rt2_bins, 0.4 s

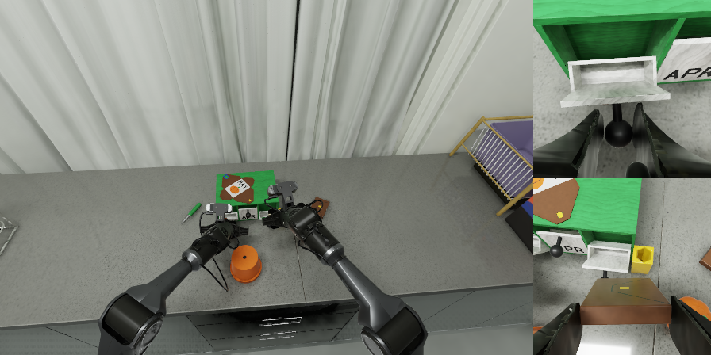R 399 -108 181, 63 13 -76, 17 -98 -2, 58. L 448 74 54, 68 -7 -73, -10 -99 0, 19. Camera -50 -27 854, 66 -4 -75, -7 -100 0

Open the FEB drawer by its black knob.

0 128 128 128 128 128 128 133 123 128 121 128 128 128 223
